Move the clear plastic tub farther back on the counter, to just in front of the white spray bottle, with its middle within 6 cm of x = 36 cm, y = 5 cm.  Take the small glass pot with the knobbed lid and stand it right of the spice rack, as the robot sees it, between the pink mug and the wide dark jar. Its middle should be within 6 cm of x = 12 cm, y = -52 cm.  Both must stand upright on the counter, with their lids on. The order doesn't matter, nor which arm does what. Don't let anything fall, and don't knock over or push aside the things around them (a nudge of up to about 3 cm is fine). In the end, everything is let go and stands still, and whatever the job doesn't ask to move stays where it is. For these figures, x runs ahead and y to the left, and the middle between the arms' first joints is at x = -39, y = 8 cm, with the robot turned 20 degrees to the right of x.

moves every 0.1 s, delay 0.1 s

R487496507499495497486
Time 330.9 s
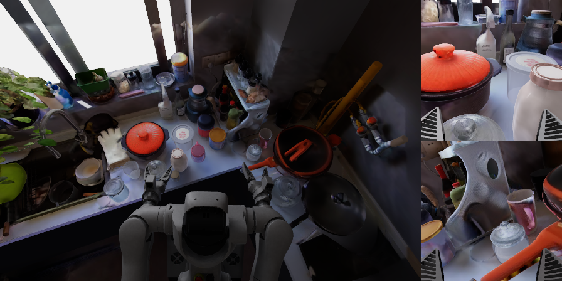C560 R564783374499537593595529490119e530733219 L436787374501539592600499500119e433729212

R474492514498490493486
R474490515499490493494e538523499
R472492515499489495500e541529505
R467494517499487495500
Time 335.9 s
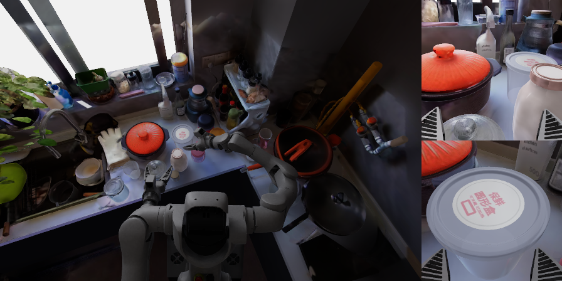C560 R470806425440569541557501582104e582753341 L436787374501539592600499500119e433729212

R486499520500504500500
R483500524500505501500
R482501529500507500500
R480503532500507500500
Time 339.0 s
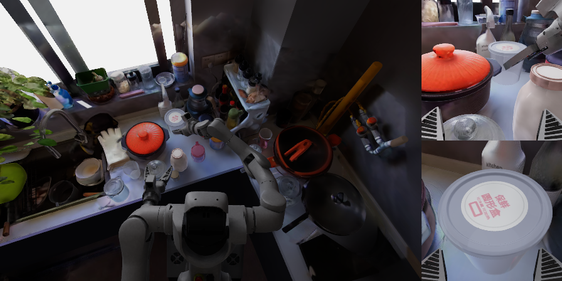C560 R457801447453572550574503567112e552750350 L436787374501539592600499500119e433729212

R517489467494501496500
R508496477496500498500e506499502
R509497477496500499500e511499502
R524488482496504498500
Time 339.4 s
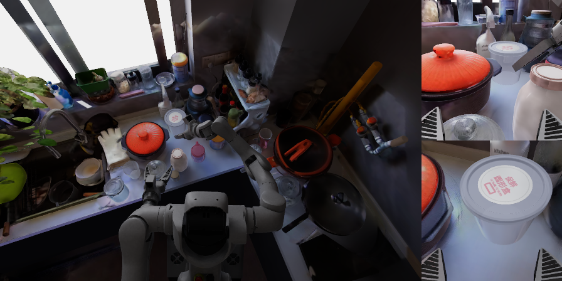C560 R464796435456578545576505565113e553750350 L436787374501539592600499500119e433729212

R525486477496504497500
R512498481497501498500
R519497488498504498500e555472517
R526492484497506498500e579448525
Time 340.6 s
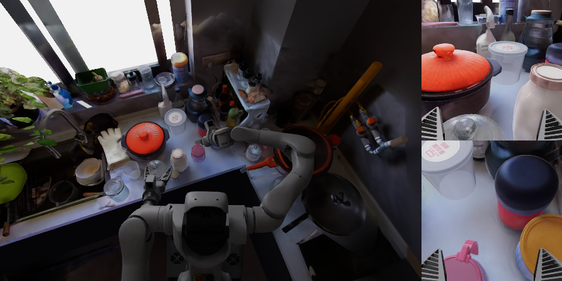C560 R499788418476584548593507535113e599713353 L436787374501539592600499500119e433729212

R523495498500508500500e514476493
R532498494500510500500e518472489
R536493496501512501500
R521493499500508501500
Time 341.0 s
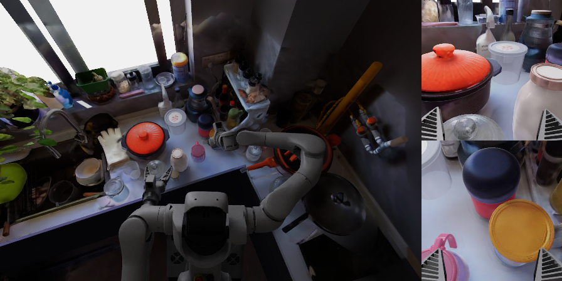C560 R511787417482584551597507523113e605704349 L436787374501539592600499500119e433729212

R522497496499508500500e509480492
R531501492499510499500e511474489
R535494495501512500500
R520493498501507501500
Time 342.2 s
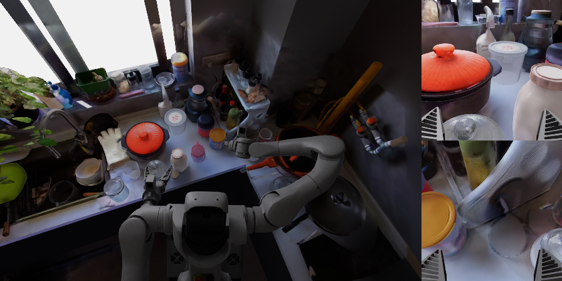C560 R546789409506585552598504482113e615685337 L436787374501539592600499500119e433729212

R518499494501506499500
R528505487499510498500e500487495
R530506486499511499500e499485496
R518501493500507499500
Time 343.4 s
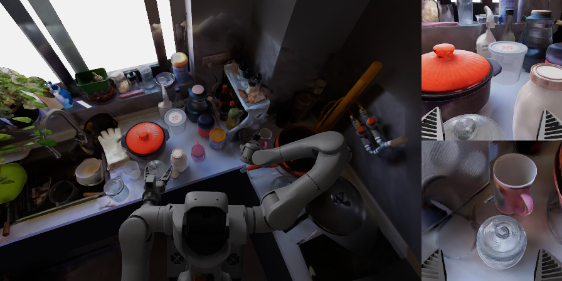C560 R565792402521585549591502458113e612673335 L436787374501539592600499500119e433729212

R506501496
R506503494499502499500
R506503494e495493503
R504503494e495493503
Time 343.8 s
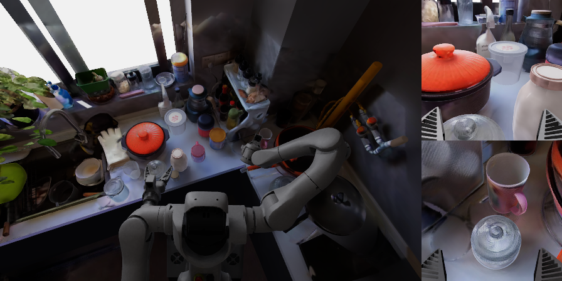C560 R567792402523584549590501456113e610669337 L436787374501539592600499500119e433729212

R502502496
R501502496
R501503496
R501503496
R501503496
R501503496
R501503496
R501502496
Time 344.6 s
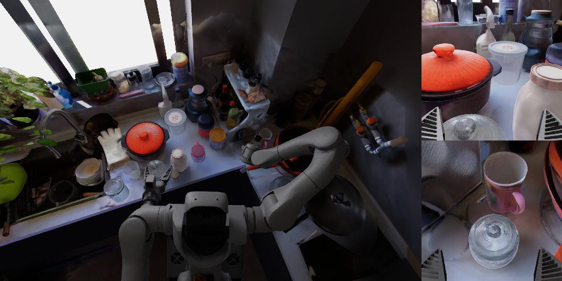C560 R567792401523584549590501456113e609667337 L436787374501539592600499500119e433729212

R501502497
R500501498
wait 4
R502515503
R505528506
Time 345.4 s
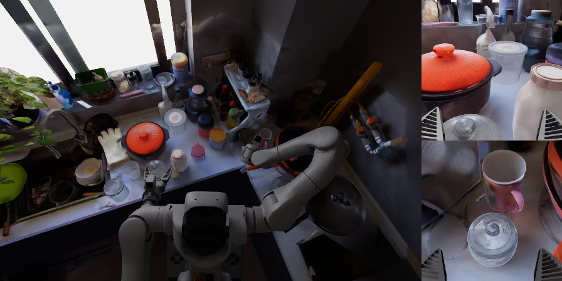C560 R567794401523585548590501456113e609669338 L436787374501539592600499500119e433729212

R506532508
R504522504
R503518504
R502517506
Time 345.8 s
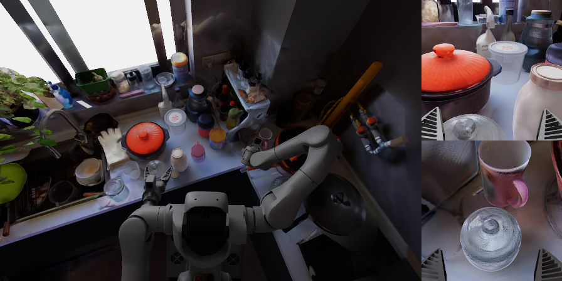C560 R569804403523585548590501456113e608674342 L436787374501539592600499500119e433729212

R503516505
R502513504
R501510504
R501509504
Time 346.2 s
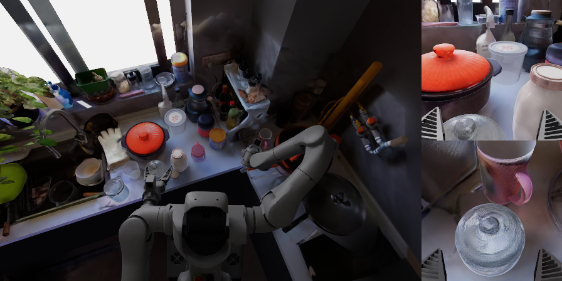C560 R570808404523585548589500455113e607677344 L436787374501539592600499500119e433729212

R500507504
R500506504
R499505504
R499505504
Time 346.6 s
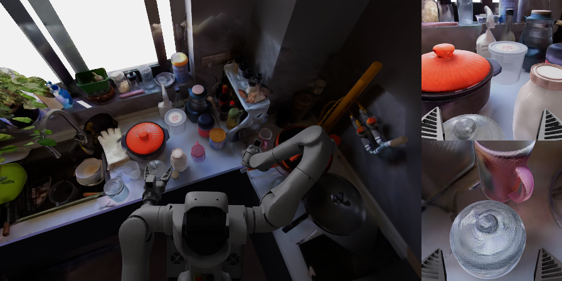C560 R571811405524585547589500455113e607679345 L436787374501539592600499500119e433729212

R499504504
R499502504
R499501503
R498500503
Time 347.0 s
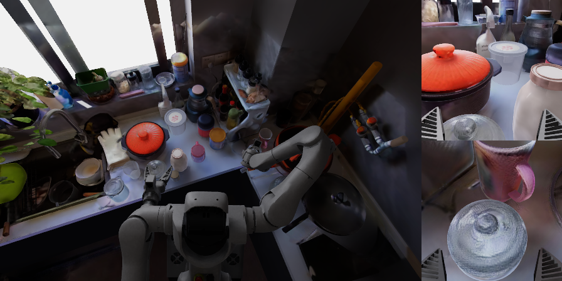C560 R571813405524585547589500455113e606681346 L436787374501539592600499500119e433729212

R498499503
R498499502
R498499502
R498499503
R498499503
R498499502
R499499502
R499499502
R499499503
R498500502
R499500502501500500494
R499499502501500500494
R498499502501500500488
R498500502500499500488
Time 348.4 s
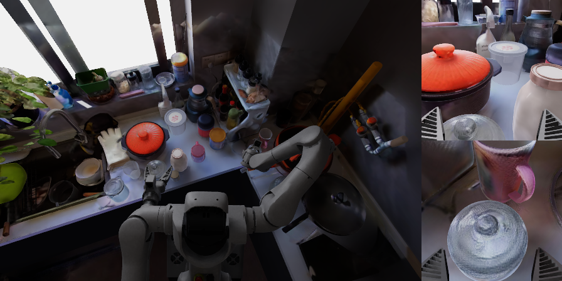C560 R571813405524584548589500455102e606681346 L436787374501539592600499500119e433729212

R498500501500499500488
R498499502500500500488
R499499502501500500488
R500499502501500500488
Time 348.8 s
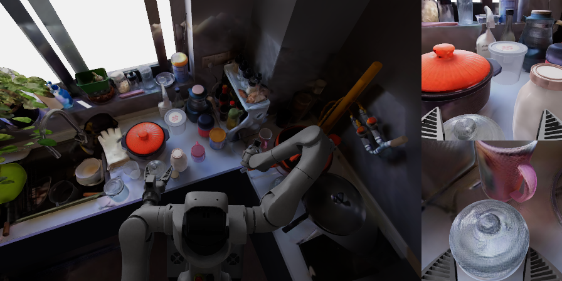C560 R571813405524585548589500455084e606681346 L436787374501539592600499500119e433729212

R500500501500500500488
R500500501500499500494
R500500501500499500494
R499476501500500500494
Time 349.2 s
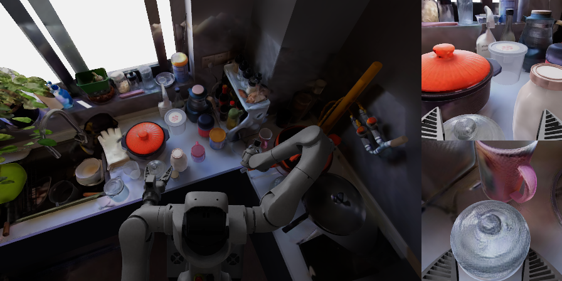C560 R571813406524584548589500455082e607679345 L436787374501539592600499500119e433729212

R500452501500500500504
R499461505
R500482506
R501497502
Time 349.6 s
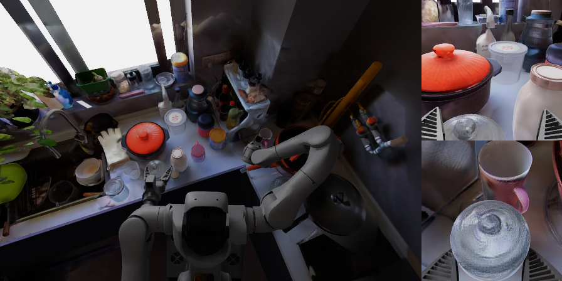C560 R570801406523585548590501455082e608673341 L436787374501539592600499500119e433729212

hold
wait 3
R502476503
R503454506500502500500
R505443514
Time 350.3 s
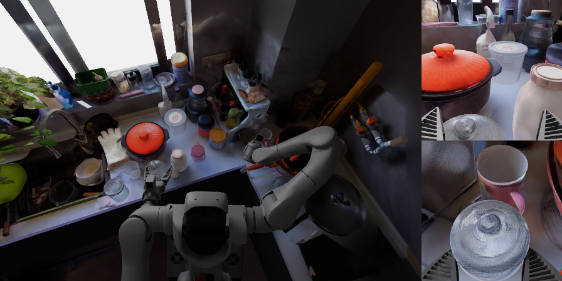C560 R572794405525585546589499454082e610669336 L436787374501539592600499500119e433729212

R507442521502501501500
R515456527503501500500e513493475
R519471530e511503484
R520480529501501501500
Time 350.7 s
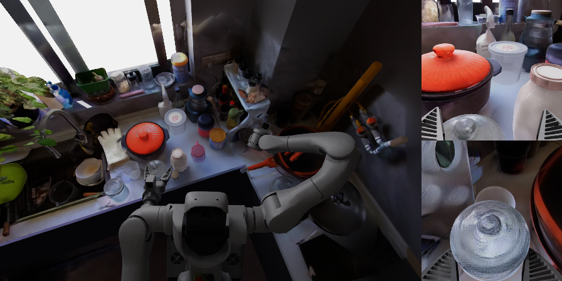C560 R576779412525585546588500453082e613663328 L436787374501539592600499500119e433729212

R522485530
R523492530
R525496529
R516498518e506513500
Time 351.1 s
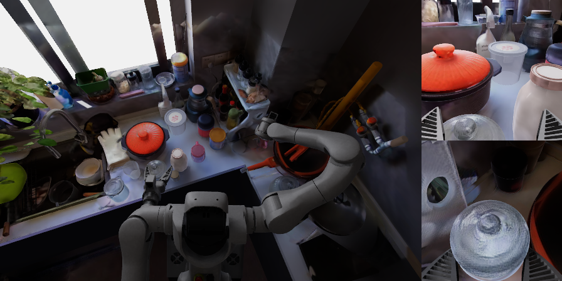C560 R585774423525585547588501452082e615664325 L436787374501539592600499500119e433729212

R516500518e506516502
R519500523
R525498529
R514498519
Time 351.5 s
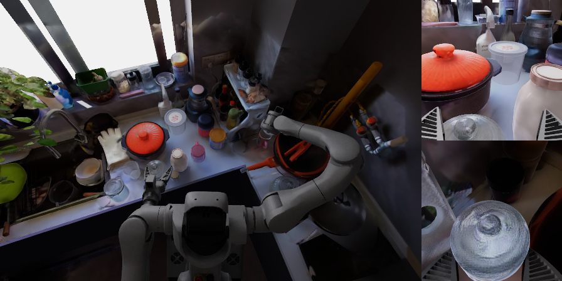C560 R594773432525585546588501452082e616669327 L436787374501539592600499500119e433729212

R514500519e501512506
R518502525501500499500e500515510
R526505528
R521516524500503500500
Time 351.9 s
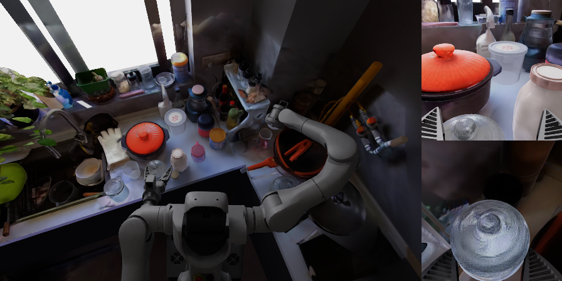C560 R602774441526584547587501451082e616672330 L436787374501539592600499500119e433729212

R516523524500504500500
R513528520499504500500
R508532514500504500500e494523518
R502536509500504500500e495526516
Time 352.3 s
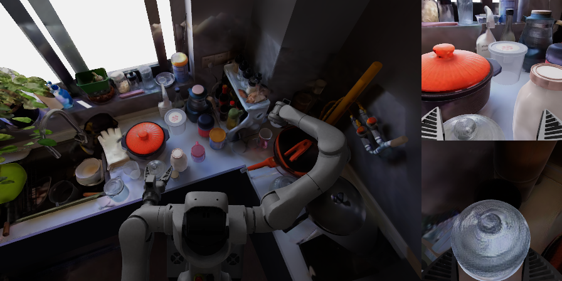C560 R606783450528584546585501447082e613678337 L436787374501539592600499500119e433729212

R502539505499504499500
R503539504499503499500
R499537505
R499532504
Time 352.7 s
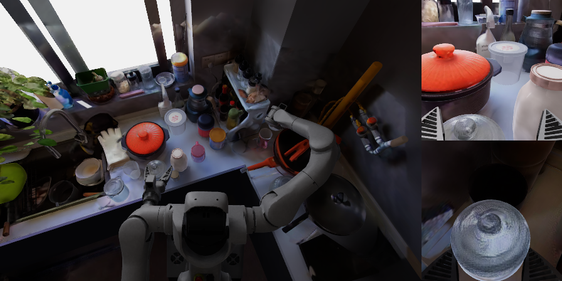C560 R607796451530585544582500443082e611685342 L436787374501539592600499500119e433729212

R499526503e499522505
R499521504e500521503
R503521500
R503516500
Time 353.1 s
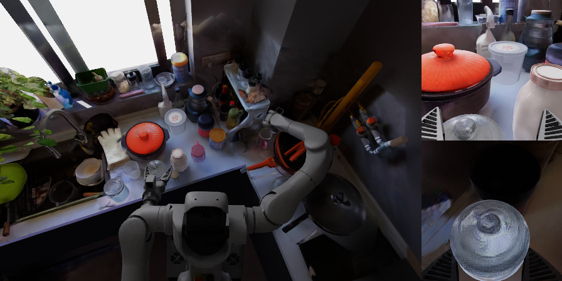C560 R607807451530585543582500443082e610692345 L436787374501539592600499500119e433729212

R500510503
R499508503
R499506504
R499505504
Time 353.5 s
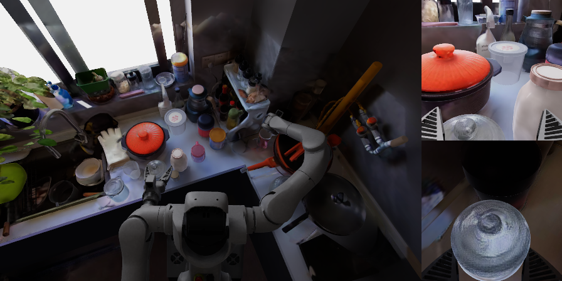C560 R607811451530585543582500443082e609695345 L436787374501539592600499500119e433729212

R499505504
R499505503e501509500
R499504504e501509499
R502505500
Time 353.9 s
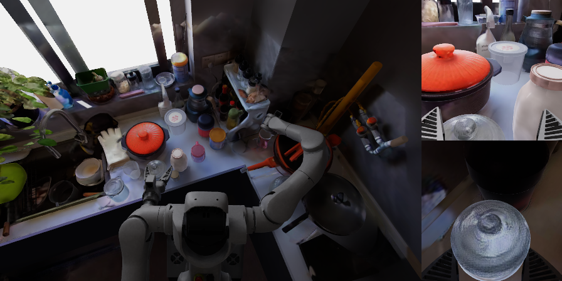C560 R606812453529585544582501443082e609697346 L436787374501539592600499500119e433729212

R502503500
hold
hold
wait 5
R500500500500501500514
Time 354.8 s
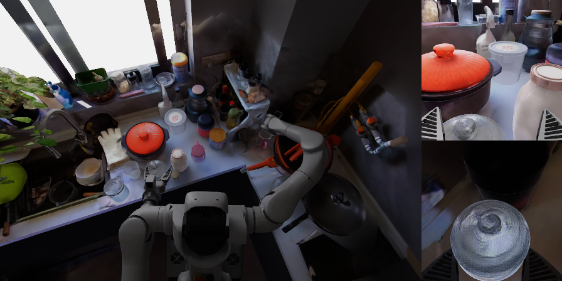C560 R607813453530585544582501443082e609698346 L436787374501539592600499500119e433729212

R500500499500501500508
hold
hold
hold
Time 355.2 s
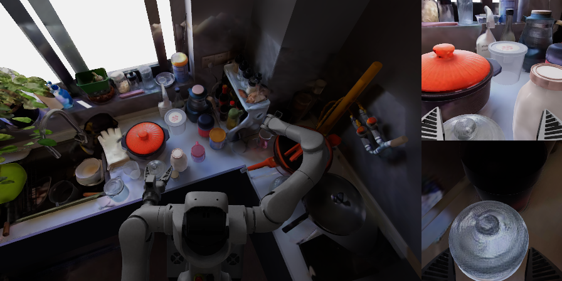C560 R607813453531584544582500443090e609698346 L436787374501539592600499500119e433729212

hold
R499492500
R499484500
R499479501
R499478500
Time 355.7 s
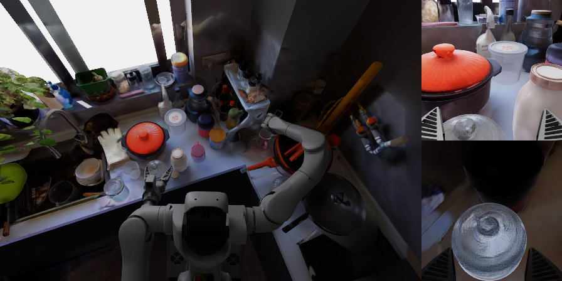C560 R607808452531585544582500442090e610696345 L436787374501539592600499500119e433729212

R500475499
R501472499
R501467498
R502464497
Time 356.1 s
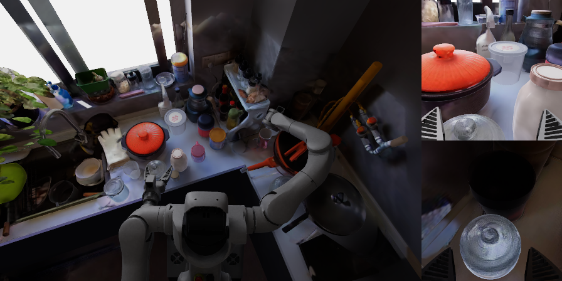C560 R607800452530585544582501442090e611692343 L436787374501539592600499500119e433729212

R502458493
R502454490
R499449484
R498448479
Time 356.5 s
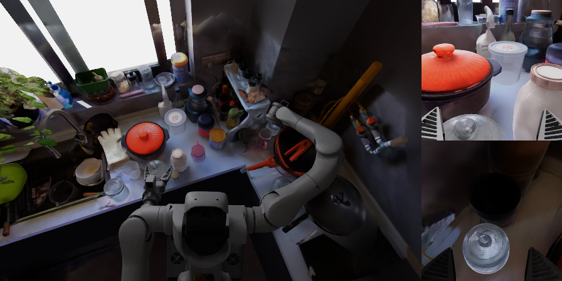C560 R607781447531585543582500442090e615685337 L436787374501539592600499500119e433729212

R498467487
R499487497
hold
hold
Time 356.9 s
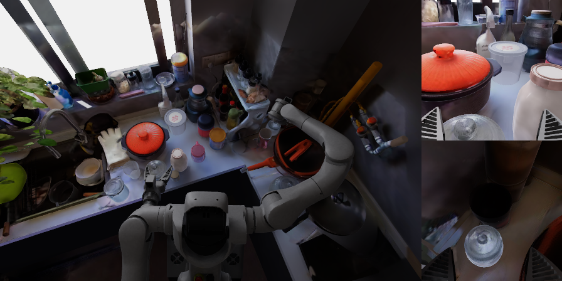C560 R606773444530584544582501442090e617681332 L436787374501539592600499500119e433729212

hold
hold
hold
hold
hold
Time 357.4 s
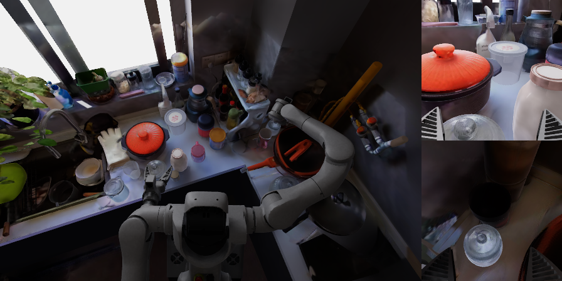C560 R606773444530585544582501442090e617681332 L436787374501539592600499500119e433729212

hold
hold
hold
hold
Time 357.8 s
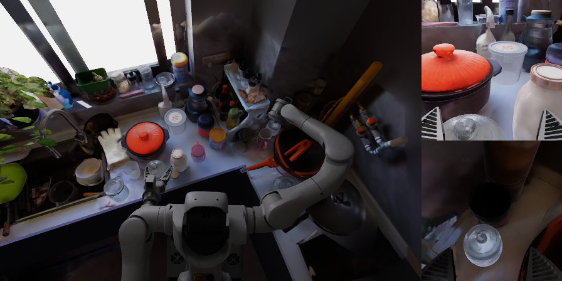C560 R606773444530585544582501442090e617681332 L436787374501539592600499500119e433729212

hold
hold
hold
hold
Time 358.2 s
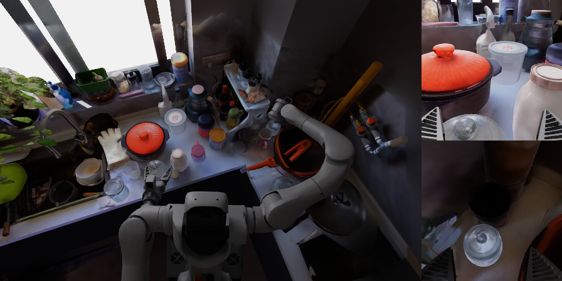C560 R606773444530585544582501442090e617681332 L436787374501539592600499500119e433729212

hold
hold
hold
hold
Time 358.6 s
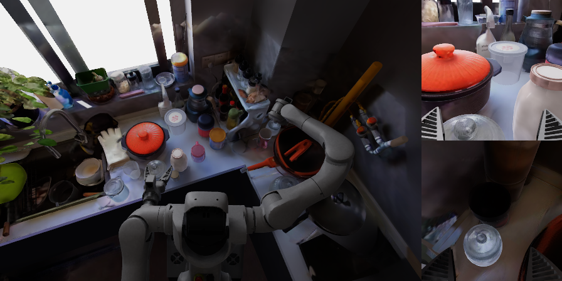C560 R606773444530585544582501442090e617681332 L436787374501539592600499500119e433729212

done
